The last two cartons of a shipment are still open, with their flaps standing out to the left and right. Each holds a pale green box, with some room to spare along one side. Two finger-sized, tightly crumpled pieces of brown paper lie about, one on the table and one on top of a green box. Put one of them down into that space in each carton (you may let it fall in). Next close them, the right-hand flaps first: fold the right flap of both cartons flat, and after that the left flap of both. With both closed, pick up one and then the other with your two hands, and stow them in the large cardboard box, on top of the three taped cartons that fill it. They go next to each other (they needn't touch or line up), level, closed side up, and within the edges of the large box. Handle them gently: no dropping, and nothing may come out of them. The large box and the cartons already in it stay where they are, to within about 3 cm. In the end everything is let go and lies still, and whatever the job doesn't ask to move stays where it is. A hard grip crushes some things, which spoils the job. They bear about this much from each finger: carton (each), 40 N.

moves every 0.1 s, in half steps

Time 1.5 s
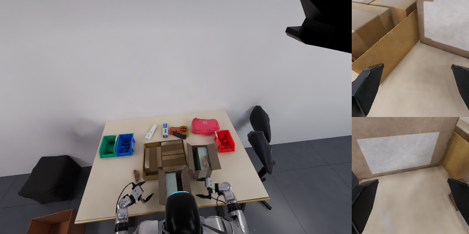C546 R527731328407534513513498599082e572711275 L456731330568535564563515424082e435712256

R505488503499510502500 L490496498498492495500
R510478507497518501500 L483492494494484490500
R515458511496530503491 L470484493490474484494
R516446517498538504491 L465480494488470479494
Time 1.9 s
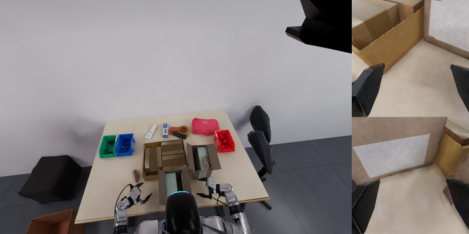C546 R529727329409534524526500597076e573709272 L452731328563535569571508431078e436711254

R517442519496542503490 L461478497486466478492
R518442522497544501494 L461480499484464477495
R517444524497544501492 L462482502483464479493
R518448522497544501494 L462484506483464481495
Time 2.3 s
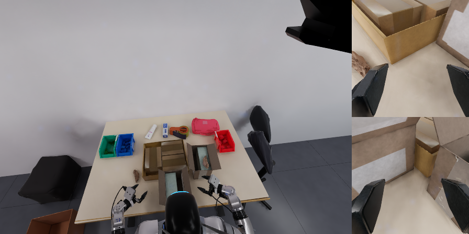C546 R532718333419534547551502586065e575706268 L445728328551534579585493448069e436710251

R518454526496542500491 L464488511482464482493
R518462526494542499494 L464490514479464483495
R518470531493542497492 L466496521478464485493
R519474534493542497494 L466498524476464486495
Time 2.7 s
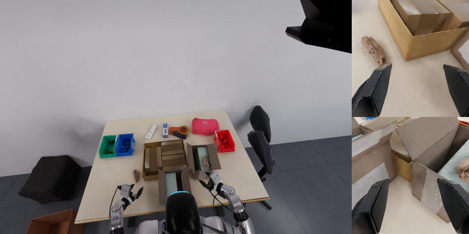C546 R535711339434536566571503570055e576706270 L438727332536540584593479470061e435710253

R520484536491542496491 L467506528475466488493
R522494537491542496494 L467510528474466490495
R520502538488540497494e495502542 L465518532471466491494
R520506538488538497500e495500544 L464522534469464490500
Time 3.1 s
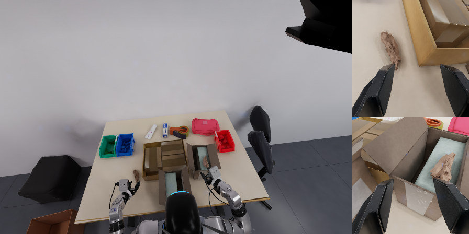C546 R539708346453540579587503550046e574707278 L433728338521550584596471493053e434711262

R518512537487536496500 L467528537469466492500
R518512537488536497500 L471532537469466492500
R516512536487536496500 L476536537466468493500
R514512531488532497500 L483534536468472493500
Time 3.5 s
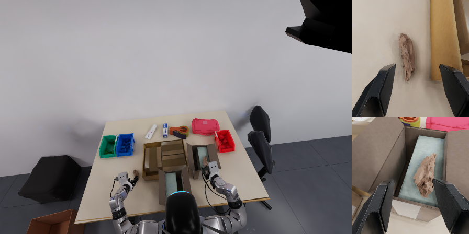C546 R542708353473545585596502529045e573707286 L427731347506563577593468518053e434713275

R508510521490522498500 L489528523476480495500
R507508519490520498500 L493524519479484497500e501490536
R507502519492520498500 L497518521481486498500e499486530
R505500518494518499500 L501510525486488498500
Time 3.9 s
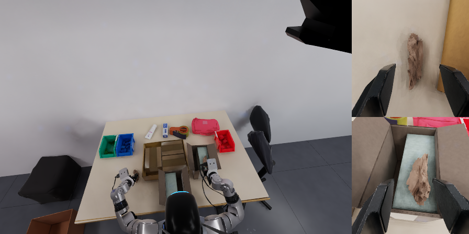C546 R543709357485549586599502517045e571706291 L426735351499572569590470533053e436712283

R505502513495516497500 L500506522487488498500
R503500512496512498500 L501504516491492500500
R501500512496512500500 L504504515490494498500
R503498512496512500500 L504504515490494498500e496484518
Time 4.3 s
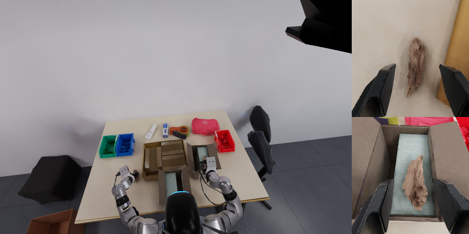C546 R544709359492552585600500509045e570705294 L425737353495577564587472541053e437710288

R501496512496514500500 L505502518490492498500e495482520
R502496510496512498500 L504502515492494498500
R499498506498508499500 L507496514
R500500504 L503496508
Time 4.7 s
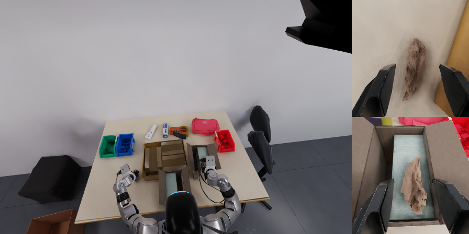C546 R544709360498554584600499503045e569704297 L425738355494580559585473545053e437709291

R498498504 L501492507
R500496504 L503490508
R501494503 L503488508
R501494503 L503488508
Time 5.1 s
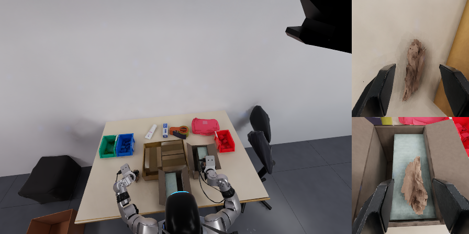C546 R544709360498554584600500503045e569704297 L425738355494580560585473545053e437708291

R499496502 L502492505
R499496502 L501496503
hold
hold
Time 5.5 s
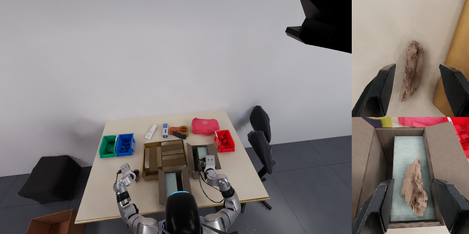C546 R544709360498553585600500502045e568704297 L425737355494580560585473545052e436708291

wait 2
R501510503 L501508503499508502500
R500518504 L502518505498514504500
R503530508 L500534504496524509500
R506538512 L504546506495530511500
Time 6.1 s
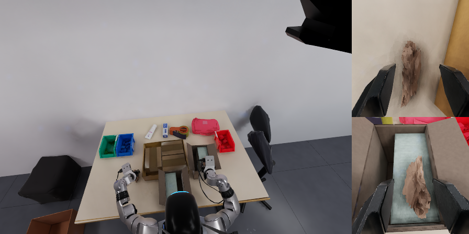C546 R543712361497553585600501503045e568706296 L427740357500579561590474535052e435706291

R506536512499502497495 L501546507496526509500
R506532510499502497495 L502544505495518506500
R504522506 L498534504496508505500
R503518504 L495524502
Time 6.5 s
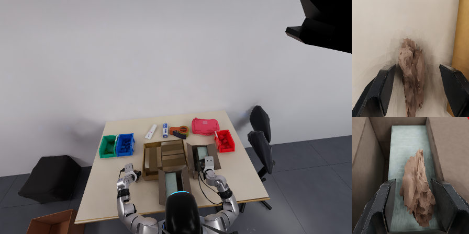C546 R544717363498554584600500502041e567708295 L428746358504581559594477525052e434704292

R502510501498500499469 L494512499499498502460
R503508499498500499469 L498508499500498500460
R503504499498500499482 L500506500500500500472
R501504498500500500491 L498504499499500502491
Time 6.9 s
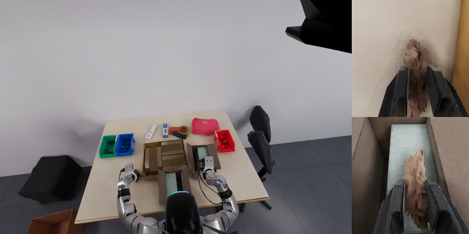C546 R544717363498554584600500502019e566709295 L427746358504580559594477525019e434704292

R501504498500500500491 L497506496499498502492
R501504498501500498491 L495504496499498502492
R501494498 L497494496
R501484498 L499484497
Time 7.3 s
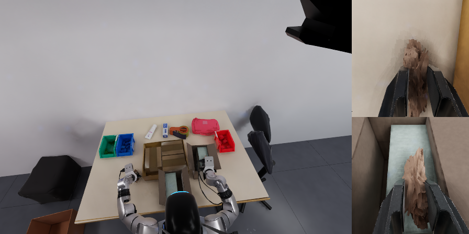C546 R544717363499554584600500502019e566708295 L427746358503581559594478526019e434704292

R501474498 L499464497
R500464500 L500448500
R500474500 L503452504
R498486499e490502511 L504466502
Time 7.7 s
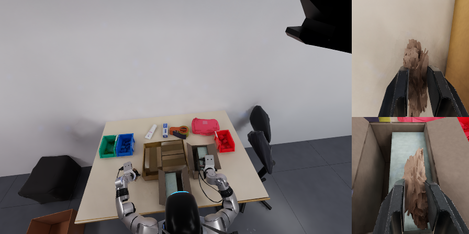C546 R544713363499554584600499502019e567707297 L427740358502581559594479526019e433702293

R500494500e489506508 L502476501
R499494502 L502482501
R501494503 L503488504
R499494502 L501490503
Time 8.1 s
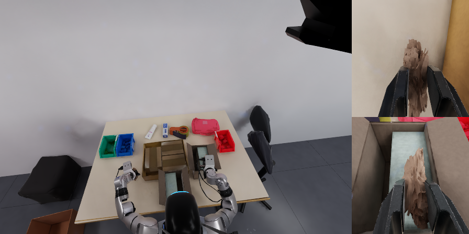C546 R544713363498554584600499502019e566707298 L427738358502581558594479526019e433702293

R499496502 L501492503
L502494501
L501494503
L501494503
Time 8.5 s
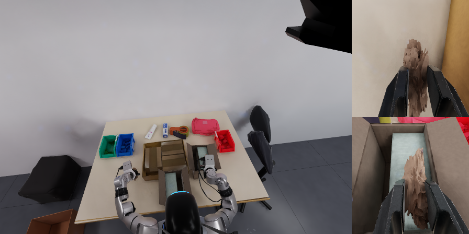C546 R544712363498554584600500502019e566707298 L427737358502581559594478526019e433702293

hold
hold
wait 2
R491500500501500503490 L505486498508506497490
R481500502503498504490 L509470495515510496490
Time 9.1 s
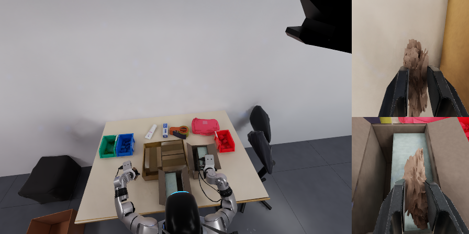C546 R543712363497553584600501502019e565708298 L427736358504579561594477524019e433702292

R468498502504498506490 L517450493527516495490
R461498503508498506490 L526438492533520491490
R459498503507498508490 L536428490537522491490
R462498502508498506490 L540422490540522490490
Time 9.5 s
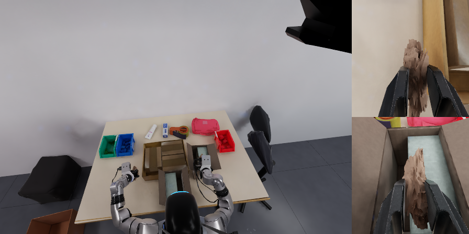C546 R537712363493550586600506504019e562710299 L431727355515567572595470508019e430703285

R470500499506498505490 L547420489541522488490
R476500500505500504490 L548420487541520488490
R486500498 L533442491528512491490
R487504498502500501490 L536446490526512492490
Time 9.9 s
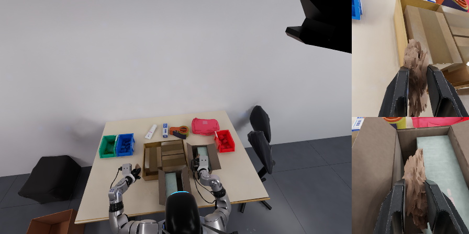C546 R533712363492548587600509504019e559712299 L439715354526550582593465491019e429705279

R487502498504498502490 L542444487528512491490
R487504498 L540454486524512491490
R491508496503500504490e490514493 L542450487525510490490
R493510497 L548448487526510488490
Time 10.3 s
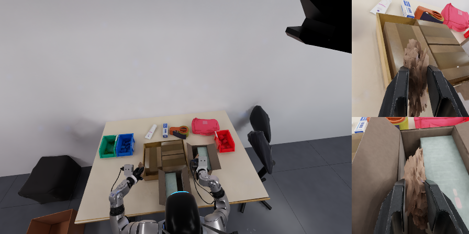C546 R531713363491547588599511505018e558713299 L447705352535536587590463478019e430707277

R496508498 L549452486525510490490e506514487
R501504498 L551452487522510491490e508512493
R499504497 L557452487520508490490
R497504496 L561452489519510487490
